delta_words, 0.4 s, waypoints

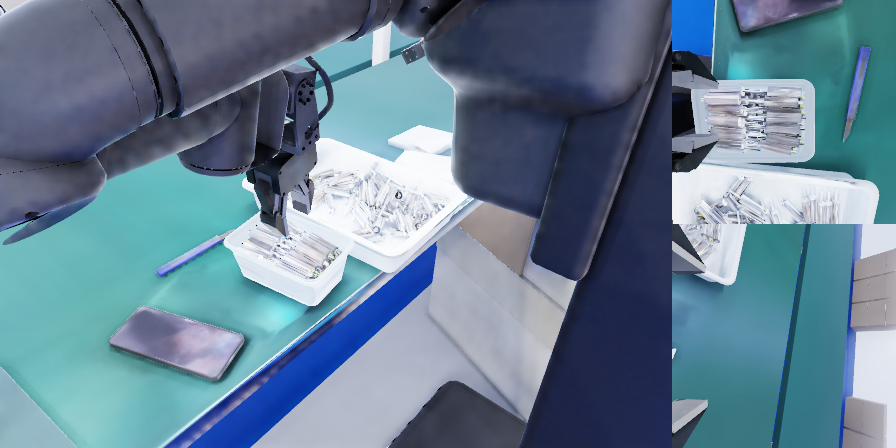R 146 352 1085, -74 57 35, 43 1 90, 107. L -63 426 616, 5 98 18, 54 -17 82, 45. Camera 571, 0 58 81, 100 0 0

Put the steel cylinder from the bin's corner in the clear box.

done
